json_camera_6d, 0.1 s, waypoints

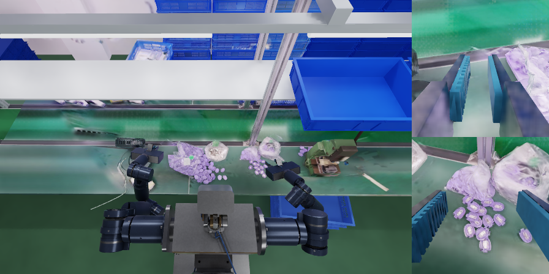R 386 149 1235, -21 -26 94, 96 -23 15, 53. L -306 64 1278, 15 -31 94, 98 15 -11, 15. Camera 1365, -1 -51 -86
{"right": {"position": [0.386, 0.149, 1.235], "rotation": [-0.175, -0.938, -0.299, 0.963, -0.227, 0.146], "gripper": 0.053}, "left": {"position": [-0.306, 0.064, 1.278], "rotation": [0.110, -0.937, -0.330, 0.983, 0.152, -0.106], "gripper": 0.015}}

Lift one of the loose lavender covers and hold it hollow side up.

{"right": {"position": [0.367, 0.146, 1.249], "rotation": [-0.170, -0.938, -0.302, 0.963, -0.223, 0.152], "gripper": 0.053}, "left": {"position": [-0.304, 0.061, 1.275], "rotation": [0.109, -0.936, -0.335, 0.982, 0.154, -0.113], "gripper": 0.015}}
